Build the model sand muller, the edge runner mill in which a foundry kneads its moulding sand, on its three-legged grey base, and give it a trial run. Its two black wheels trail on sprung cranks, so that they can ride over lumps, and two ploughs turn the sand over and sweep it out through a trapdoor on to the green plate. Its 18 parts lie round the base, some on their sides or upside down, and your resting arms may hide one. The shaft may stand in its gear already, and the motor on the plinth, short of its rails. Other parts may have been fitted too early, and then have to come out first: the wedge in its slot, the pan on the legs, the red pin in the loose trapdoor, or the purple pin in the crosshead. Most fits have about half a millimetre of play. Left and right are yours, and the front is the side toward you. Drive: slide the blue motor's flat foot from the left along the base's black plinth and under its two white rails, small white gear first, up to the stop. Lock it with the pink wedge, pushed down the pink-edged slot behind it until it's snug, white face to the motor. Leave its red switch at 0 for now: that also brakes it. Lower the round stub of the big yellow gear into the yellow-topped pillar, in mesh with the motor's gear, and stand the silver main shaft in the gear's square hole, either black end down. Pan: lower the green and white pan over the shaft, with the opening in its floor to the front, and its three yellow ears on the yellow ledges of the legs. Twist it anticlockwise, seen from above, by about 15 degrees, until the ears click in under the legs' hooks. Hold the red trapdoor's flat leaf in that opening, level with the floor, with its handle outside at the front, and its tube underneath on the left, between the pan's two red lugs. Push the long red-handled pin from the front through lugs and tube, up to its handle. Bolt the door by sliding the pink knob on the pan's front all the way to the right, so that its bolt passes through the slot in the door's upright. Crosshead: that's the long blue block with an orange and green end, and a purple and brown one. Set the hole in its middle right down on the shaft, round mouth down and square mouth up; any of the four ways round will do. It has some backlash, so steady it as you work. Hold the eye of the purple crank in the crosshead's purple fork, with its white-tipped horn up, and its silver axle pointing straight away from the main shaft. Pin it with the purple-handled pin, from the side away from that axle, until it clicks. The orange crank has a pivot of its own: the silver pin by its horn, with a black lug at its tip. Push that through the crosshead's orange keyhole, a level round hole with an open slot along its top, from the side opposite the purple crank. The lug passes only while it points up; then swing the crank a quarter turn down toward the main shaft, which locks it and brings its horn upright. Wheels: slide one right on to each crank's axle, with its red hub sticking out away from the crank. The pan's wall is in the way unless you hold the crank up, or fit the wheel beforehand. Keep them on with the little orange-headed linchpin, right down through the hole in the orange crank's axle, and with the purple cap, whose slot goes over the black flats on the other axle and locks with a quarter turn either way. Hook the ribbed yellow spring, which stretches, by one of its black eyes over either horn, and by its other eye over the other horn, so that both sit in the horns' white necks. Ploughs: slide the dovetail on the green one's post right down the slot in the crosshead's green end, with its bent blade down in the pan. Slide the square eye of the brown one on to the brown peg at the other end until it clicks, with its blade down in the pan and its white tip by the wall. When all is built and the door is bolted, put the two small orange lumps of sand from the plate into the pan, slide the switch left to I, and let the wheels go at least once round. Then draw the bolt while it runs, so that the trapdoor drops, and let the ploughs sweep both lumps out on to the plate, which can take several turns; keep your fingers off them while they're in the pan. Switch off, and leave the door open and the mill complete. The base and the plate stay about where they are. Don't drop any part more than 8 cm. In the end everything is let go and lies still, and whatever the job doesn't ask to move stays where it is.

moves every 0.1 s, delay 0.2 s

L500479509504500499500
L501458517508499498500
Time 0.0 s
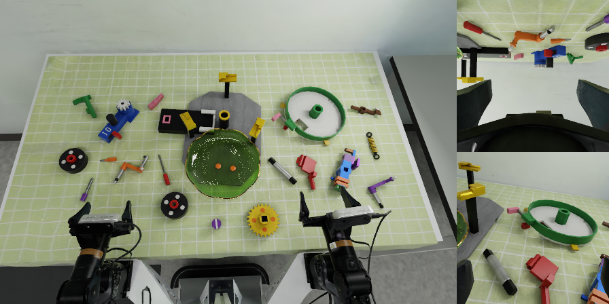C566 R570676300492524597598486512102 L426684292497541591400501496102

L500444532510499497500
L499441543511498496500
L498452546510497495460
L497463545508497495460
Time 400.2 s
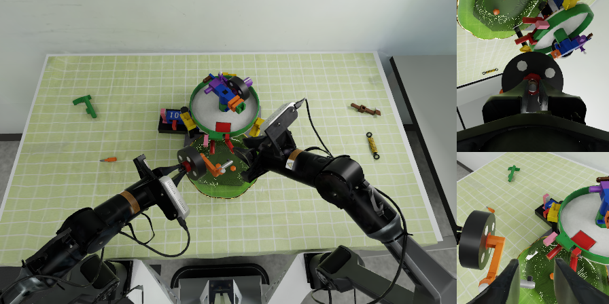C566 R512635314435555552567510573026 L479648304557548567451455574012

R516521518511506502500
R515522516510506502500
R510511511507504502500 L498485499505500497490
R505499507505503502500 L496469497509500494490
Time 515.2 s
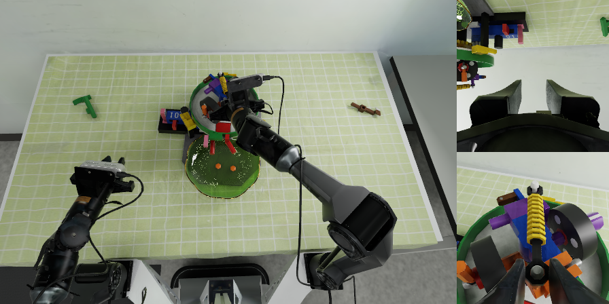C566 R507658360480560578596497527018 L435662316511543590401500512028

R499495497
R499496498
R500497499
R500497499
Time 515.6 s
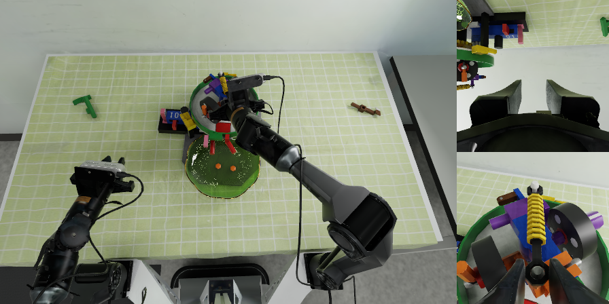C566 R507658360481560578597498526018 L435662316511543590401500512028

R500497499
R500498500
hold
hold
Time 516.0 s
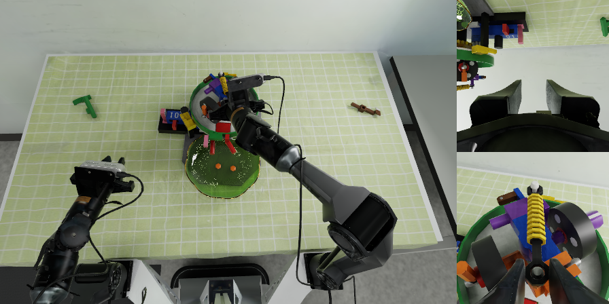C566 R507657359481560577597498525018 L435662316511543590401500512028

hold
R500500500501500501490
R500501500501500503490
R500502500502500505490
R499503500502500505490
R499504501503500505490
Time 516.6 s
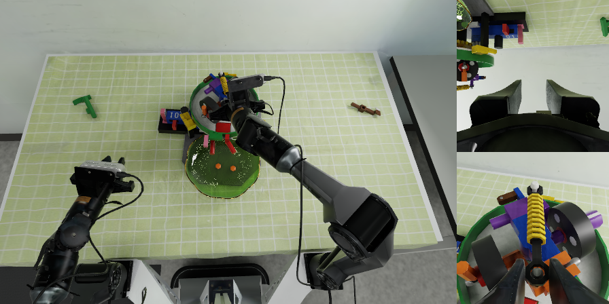C566 R507657359481560578597499525018 L435662316511543590401500512028

R499504501504500504490
R499504500504499503490
R499504500504499502490
R499504500505499501490
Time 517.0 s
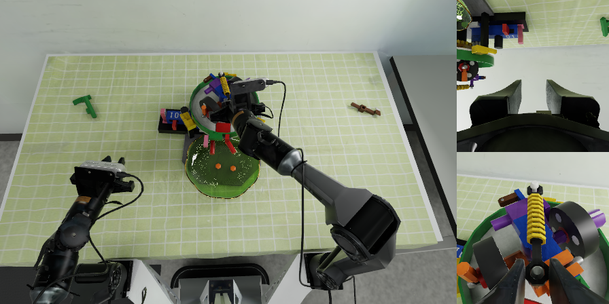C566 R507658359479557580597503524018 L435662316511543590401500512028

R499504499505499501490
R499504499505499502490
R499504499504499502490
R499503499503499501490
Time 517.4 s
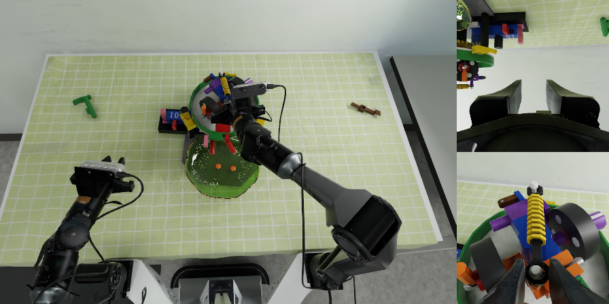C566 R507659359478552582597503524018 L435662316511543590401500512028

R499503499
R499503499
R499502499
R499502499
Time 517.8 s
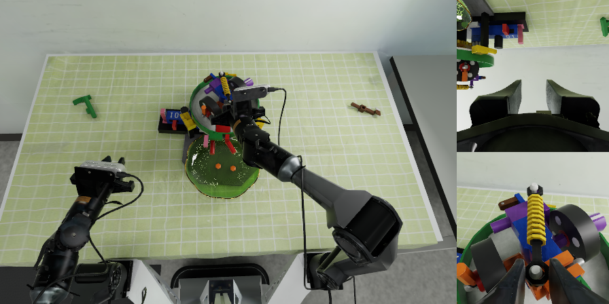C566 R507660359477549584597504524018 L435662316511543590401500512028

R499503499
R499502499
R499502499
R499502499
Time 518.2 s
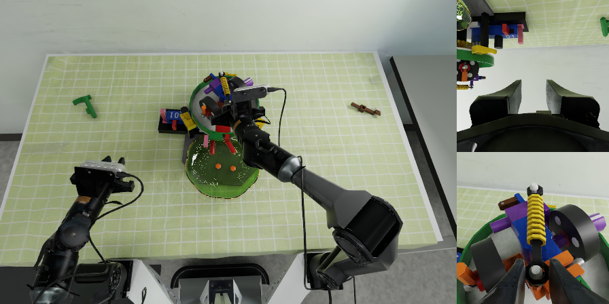C566 R507660359477549584597503524018 L435662316511543590401500512028

R499502500
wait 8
R499501499499500500517
R499501499499500500517
R500501500500500500512
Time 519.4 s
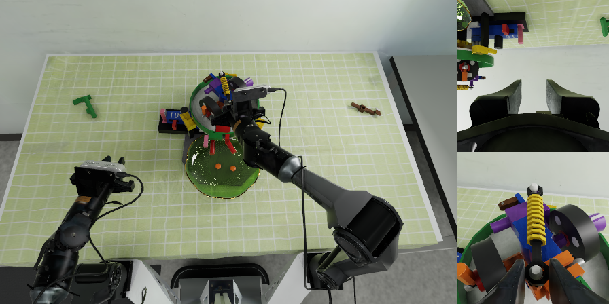C566 R507660359477549584597504525019 L435662316511543590401500512028

hold
hold
R501498501
hold
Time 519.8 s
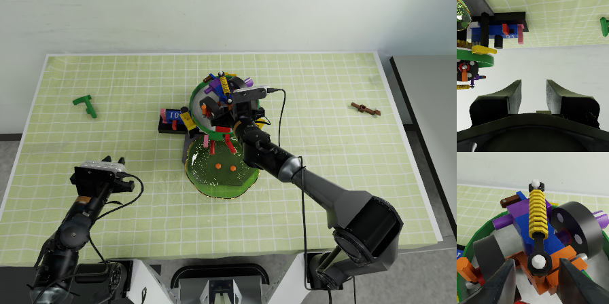C566 R507660359476550583597504526033 L435662316511543590401500512028

hold
hold
hold
R502496495 L499495514497499497500
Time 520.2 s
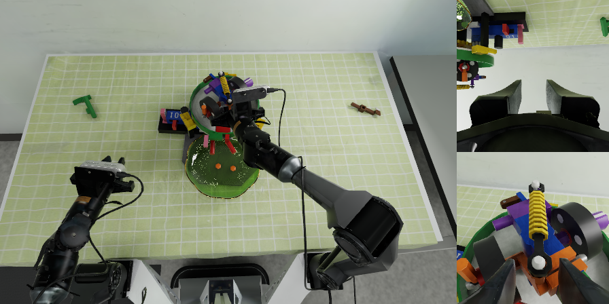C566 R507660359476549584597504525033 L435662316511543590401500512028

R503492490 L497490528494499495500
R505489485 L497485538492498492500
R506490488 L499489529494499494500
R509487490501500500500 L497493529494499493500
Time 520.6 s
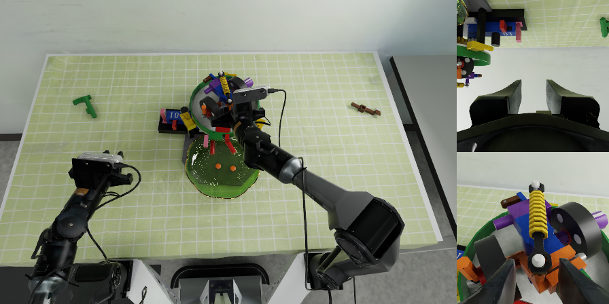C566 R507659357476549584597504526033 L433660321511545589401503510028

R512484491502499501500 L494497533492499493500
R514481492503498501500 L492495540492499492500
R512485495503499501500 L495497530494499493500
R517487497503496501500 L494500529495499492510
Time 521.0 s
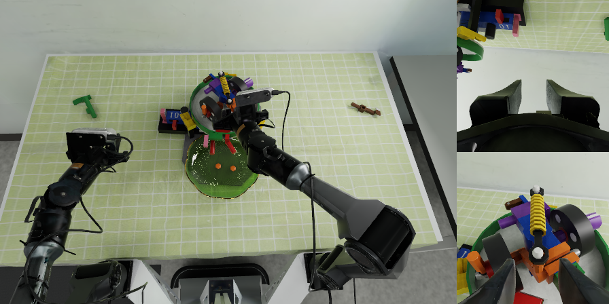C566 R509655354475548584596504526033 L431657332512551585401511508028

R523487499504493501500 L491501533494499491510
R529485500506490501500 L488501540493499490505
R520487500505492501500 L492501529495499493500
R520495495504491500500 L490504528496499492500
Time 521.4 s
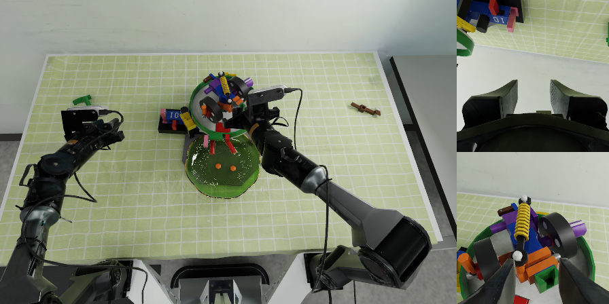C566 R515651354471544585595504530033 L427657342515556582402519505038

R524503491504490499500 L486507531495499491500
R530507489504488499500 L483508537494499490500
R520504491503491500500 L488506527496500493500
R517504486504490499500 L487508525496499493500
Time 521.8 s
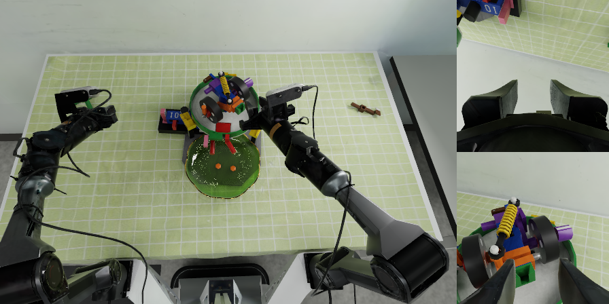C566 R524651353463541583592503539033 L422659353518559579404527501038

R519506481504490499500 L484511527496499491500
R524509477505489500500 L480513532495499490500
R516506483504491500500 L486510524497499492500
R513504479505491501500 L485512522497499492500
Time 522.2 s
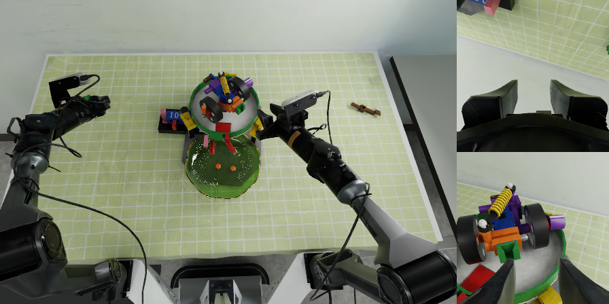C566 R531654349455539580587502548033 L415662362520561576406534498038

R513504474506491502500 L482514523497499491500
R515506468507490502500 L478517527496499490500
R509503476506492502500 L484514519497499492500
R507499475507493503500 L484515518498499491500
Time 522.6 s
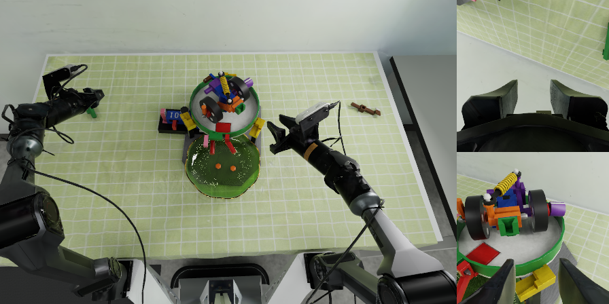C566 R538658342447536577583501556033 L408667370523562575409540494038

R507498470508493504500 L481518519498499491500
R507499464509492505500 L477521522497500490500
R503498473507493504500 L482516515498500492500
R500497485505495502500 L483518513498500492500
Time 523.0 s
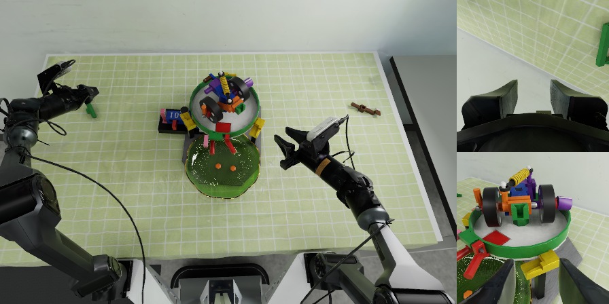C566 R542659333440529575578501562033 L401674376526563573413548491038

R499495494504498501500 L480520513499499491500
R500496497 L477524516499499490500
R500496498 L483518511499499492500
R500496499 L483520509499500492500
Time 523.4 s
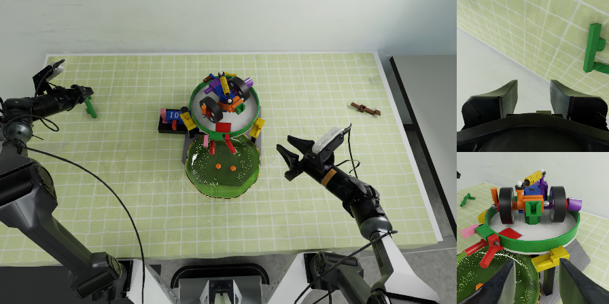C566 R542660328436525573575500566033 L393681380530562572417554488038

R500496500 L481522509499500492500
R501497500 L479525509499500491500
L483520506500500492500
L488518504501499493500
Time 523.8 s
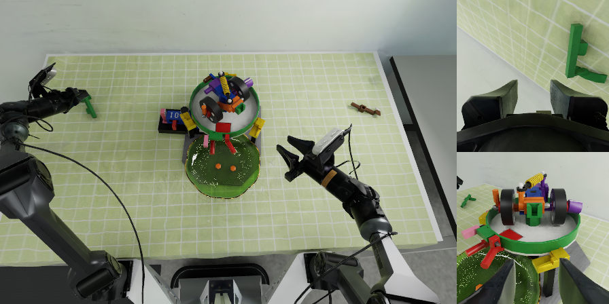C566 R542659328436524573575499566033 L385690383533561572421559486038

L492515503501500494500
L494514504502500496500
L496512503502501496500
L496509503502501497500
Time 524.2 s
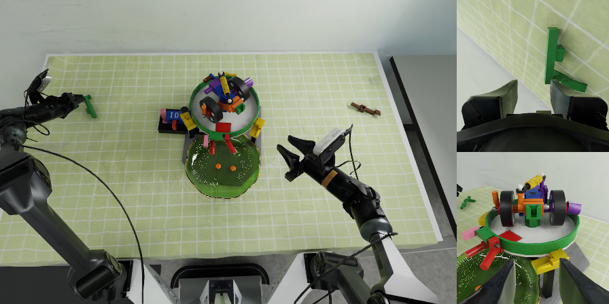C566 R542659328436523573575499566033 L380697384535560572425564483038

L496506502502501497500
L497505502502501498500
L498505502502501498500
L499505502502501498500
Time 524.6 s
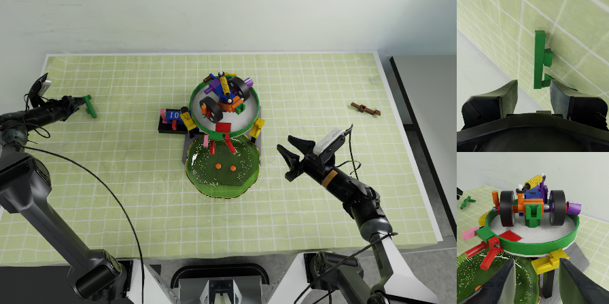C566 R542659328436523573575499566033 L378701384536559572427566483038

L499505502502501498500
L500502502502501498500
hold
L502497502
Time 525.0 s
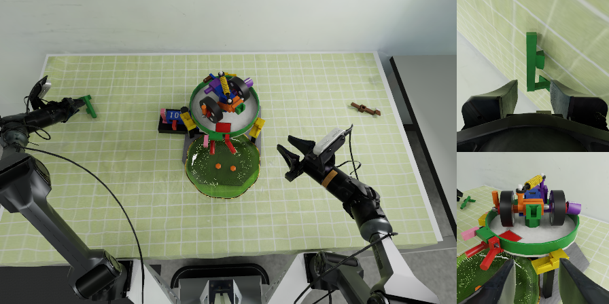C566 R542659328436523573575499566033 L376704384536558573428567483038

L502497502
L502497501
L502498501
hold
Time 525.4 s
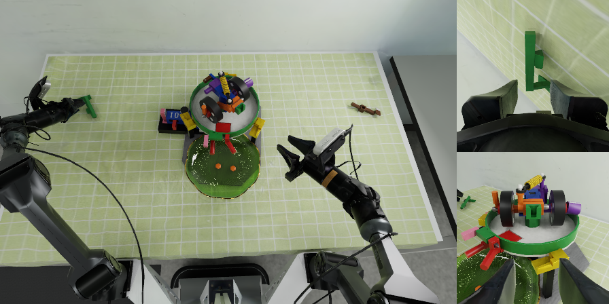C566 R542659328436523573575499566033 L376704385537557573428567483038

hold
hold
hold
L503502504
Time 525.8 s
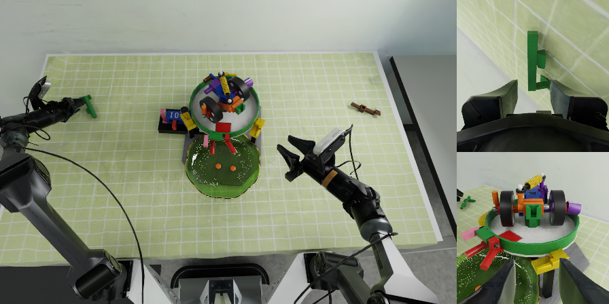C566 R542659328436523573575499566033 L377704385538556573428568485038

L505505509
L505505508
L506506509
L506506509
L506506510
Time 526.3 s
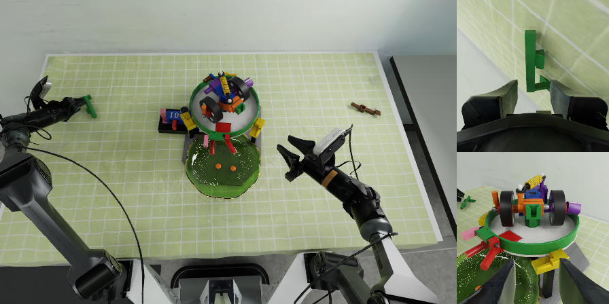C566 R542659328436523573575499566033 L377705386538556573428568485038

L503504508
L503504508
L503504508
L503505509
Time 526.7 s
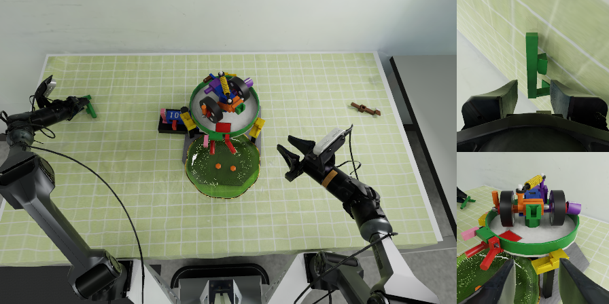C566 R542659328436523573575499566033 L379706388539556573428568486038

L504506509
L503504507
L501503504
L500501503
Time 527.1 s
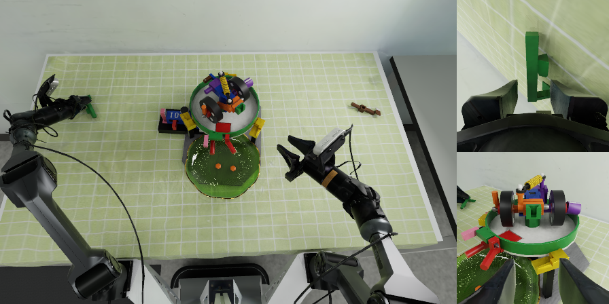C566 R542659328436523573575499566033 L380708390539556573428568486038

L499501503
L499501503
L500501503
L500501502
hold
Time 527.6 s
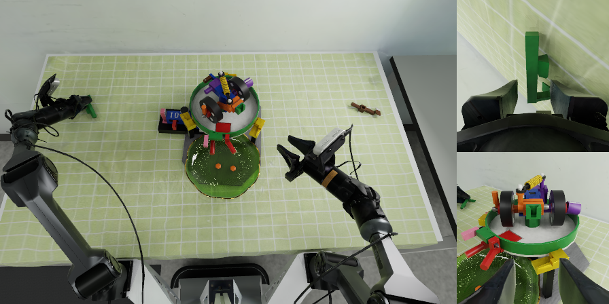C566 R542659328436523573575499566033 L380708391538556573428568486038

hold
hold
L500500500500501500462
L500500500500501500462
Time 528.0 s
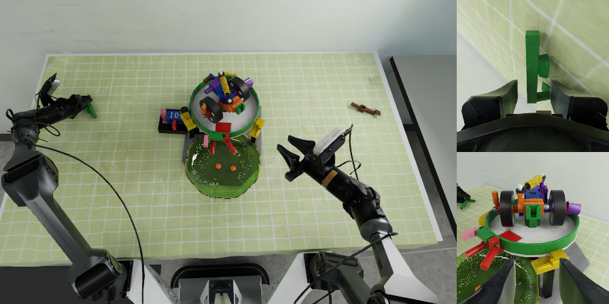C566 R542659328436523573575499566033 L380708391538556574428568485038

L500500500500501500478
L501502498500501500490
L501501498500501500490
L501501498500501500490
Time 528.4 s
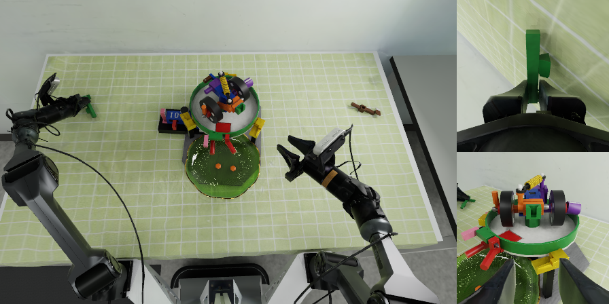C566 R542659328436523573575499566033 L379708392538556574428568485011

hold
hold
hold
hold
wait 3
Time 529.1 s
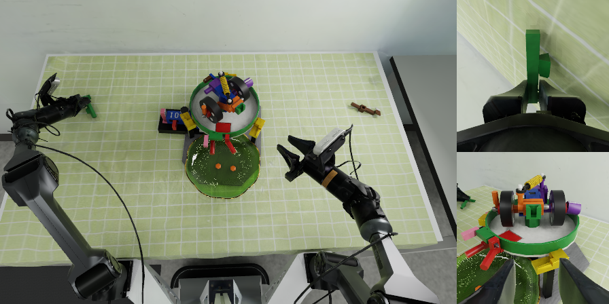C566 R542659328436523573575499566033 L380708392538556574428568485011

hold
R493497500505496495500 L499486498
R486495500510492490500 L497471496
R488495501509493491500 L497473497
R487494502510493491500 L495464493500499501490
R486494503510493491500 L493458487500500501490
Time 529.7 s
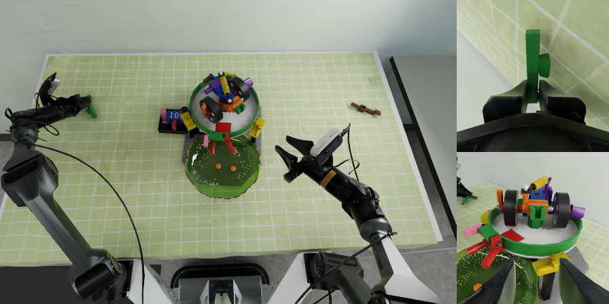C566 R540658327434523572572492569033 L381706391540556572429569485011

R486494503510493491500 L493456484499500501490
R487494503511493491500 L507462485497501501490
R487495503511494490500 L522469488494502502490
R486495503511494490500 L533474490493503502490
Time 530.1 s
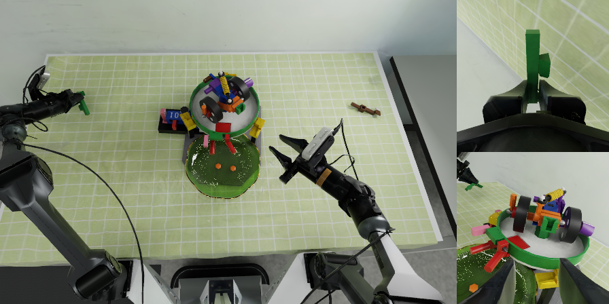C566 R536656327430521568564477573033 L380695387540557571429569485011

R490496503508496493500 L528481495495503501490
R491497504507496493494 L531483496495503501490
R490497503508495492494 L533484494495503502490
R488497503510494491500 L537484492493503503490
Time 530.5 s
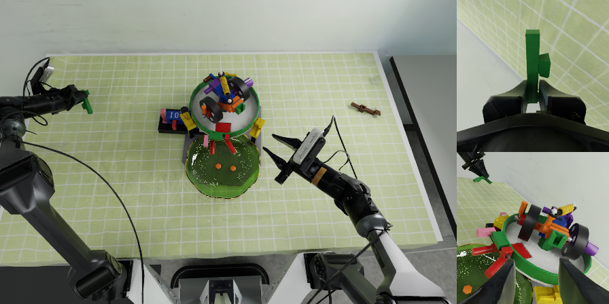C566 R531654326427519565556463574032 L388688384543562566428567483011

R490498503508496493500 L529485496496502503490
R490498503508496493500 L529486495496502503490
R488497502509495493500 L532486492496502503490
R486497502510494492500 L536485490495502503490
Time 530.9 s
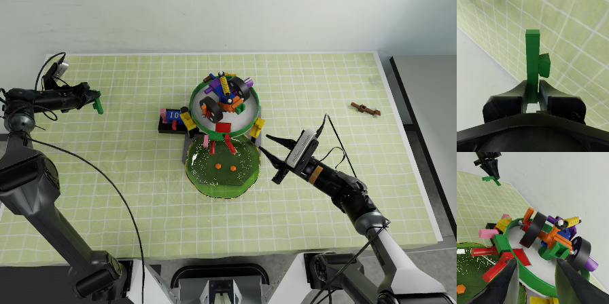C566 R528653325424518562548451573028 L400685381545567559426565481011

R490498503507496493500 L528486494497501503490
R489499502508496493500 L528486494497501504490
R488499501509495493500 L530487491497501504490
R485500501511494491500 L534487488496501505490
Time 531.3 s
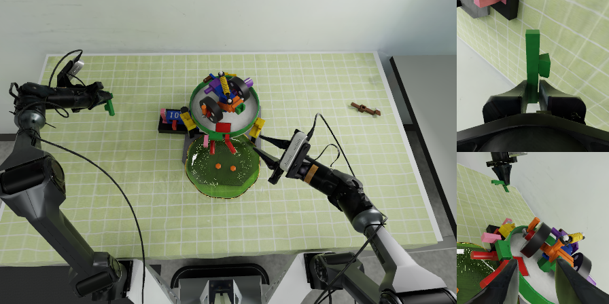C566 R524652325421517559539441570028 L411683378546572552425563480012

R489499502508496494500 L526488492498500504490
R488499501508496494500 L526487491498500504490
R487500500509495493500 L527487489498500505490
R485500500510494492500 L531486486498500506490
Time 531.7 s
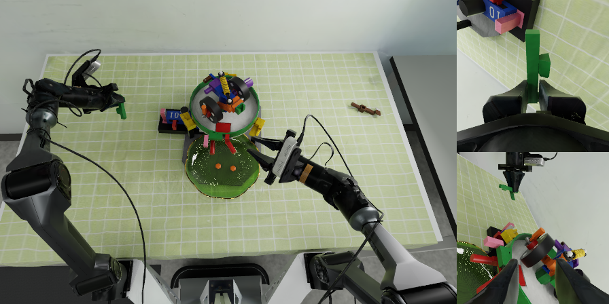C566 R520652323419517555530430565028 L423681373546576546422559479012

R488501501508496493500 L524487492500500505490
R488501501508496494500 L523487490500499505490
R486502500509495493500 L525488487500499505490
R484502499510494492500 L528487483500500506490
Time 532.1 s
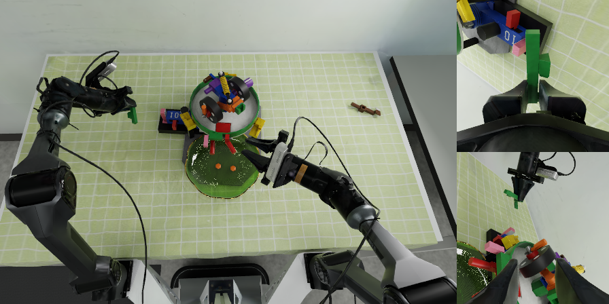C566 R516651322416517552521422559028 L433679368544580540419555479012

R488502500508496494500 L522488490501500505490
R487502500508496494500 L521487489502500505490
R485503498509495493500 L523487485502499505490
R483504497510494492500 L527486480502500506490
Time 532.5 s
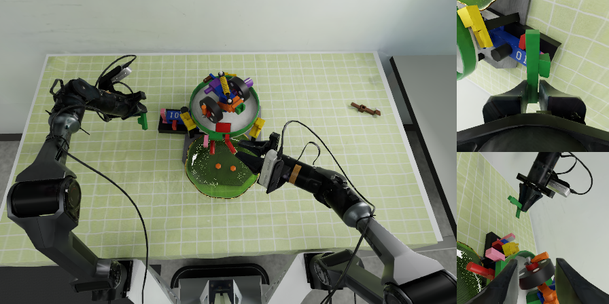C566 R512652320414517548511415551028 L443677362542584535416550479012

R487503499508496494500 L521487487503499505490
R487504499508496494500 L519487486504499505490
R485505497509495494500 L520487483504499505490
R483506496510493493500 L524486478504500505490
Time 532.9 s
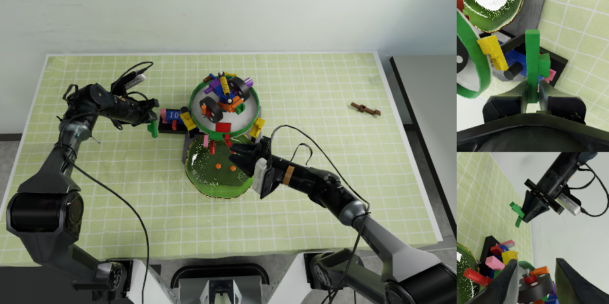C566 R507652318412518544502409542028 L451675354538587532413545480012

R487505498508495494500 L518487485504500504490
R486505497508495494500 L517487484505500504490
R484506494509494493500 L518487480506500504490
R482508493510493493500 L521486475506500505490
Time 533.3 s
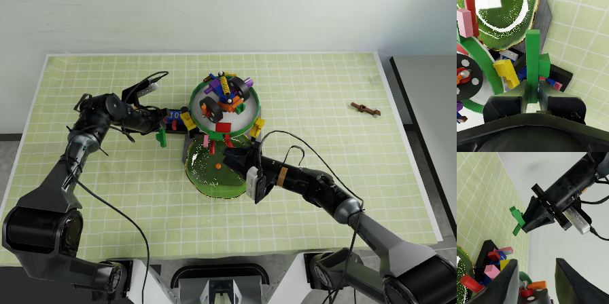C566 R503654316410519539494405532028 L459673346534589531410541482012

R487507496507495494500 L516487484506500503490
R486507496508495494500 L514487483507500503490
R484508494509495494500 L515487478508501503490
R482510492511493493500 L518486472509501503490
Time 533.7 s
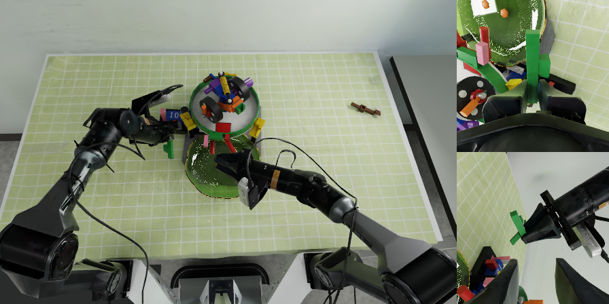C566 R498656312408521534486403521028 L466671336531590531408536485012

R487508495508495495500 L513486482508500502490
R487508494507495495500 L511486482508500501490
R486508493507495495500 L510486481509501500490
R487508494508495494500 L511487479509502500490
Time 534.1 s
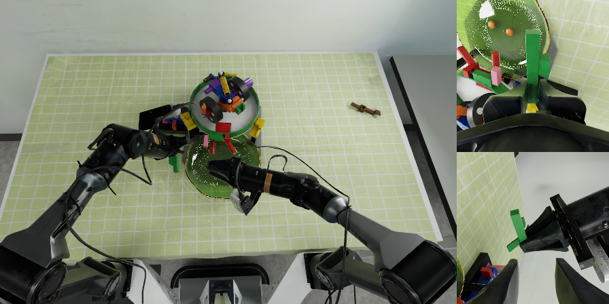C566 R494658309407522530479403509028 L471670326528590533406532489012

R488508495507495495500 L510487483509501499490
R490506497505496496500 L508488489508500499490
R490507495505496496500 L506489498507500498490
R490506495506496496500 L504489504506499498490
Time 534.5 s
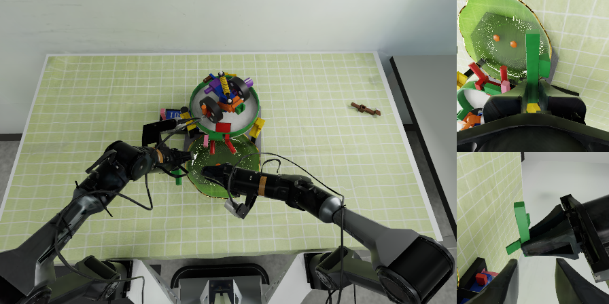C566 R491660306407524526475403499028 L474668317526590535405531493012

R490507495506496496500 L504490507506499498490
R491506496505497497500 L504490507506499498490
R491506497504497497500 L504490507506499497490
R492506497504498497500 L503490508505500497490
